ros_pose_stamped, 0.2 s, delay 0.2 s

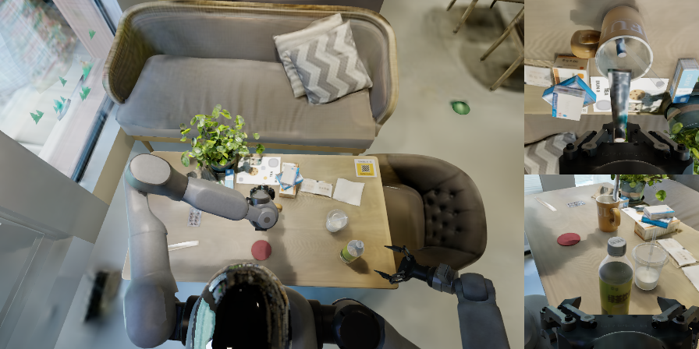R 220 -442 184, 41 70 -58, 87 -50 1, 99. L 484 -5 217, 63 -1 -77, 0 100 -1, 17. Camera 12 -33 1296, 44 3 -90, 3 -100 -2
right_pose: {position: {x: 0.2203, y: -0.4422, z: 0.1835}, orientation: {x: -0.768, y: -0.446, z: -0.400, w: 0.226}}
right_gripper: {position: 0.0991}
left_pose: {position: {x: 0.4841, y: -0.0055, z: 0.2170}, orientation: {x: -0.002, y: 0.941, z: -0.004, w: 0.337}}
left_gripper: {position: 0.0172}

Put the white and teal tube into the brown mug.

right_pose: {position: {x: 0.2204, y: -0.4421, z: 0.1836}, orientation: {x: -0.768, y: -0.446, z: -0.401, w: 0.226}}
right_gripper: {position: 0.1000}
left_pose: {position: {x: 0.4800, y: -0.0036, z: 0.1731}, orientation: {x: 0.002, y: 0.943, z: -0.005, w: 0.333}}
left_gripper: {position: 0.0148}
